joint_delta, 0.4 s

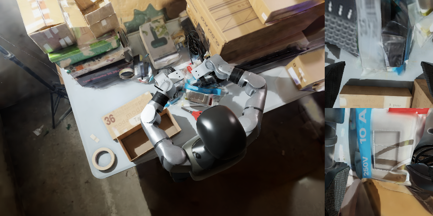R joints -71 -57 68 11 -11 26 59, 372 -193 91, 38 -6 -92, 90 24 35, 81. L joints -81 23 -61 23 -3 65 -71, 326 13 87, 3 -23 -97, -98 -20 2, 81. Camera 4 187 1072, 25 -10 -96, -39 -92 0

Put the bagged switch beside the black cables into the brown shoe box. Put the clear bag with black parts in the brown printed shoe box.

R501574510643494430458501 L496436512577504506532501
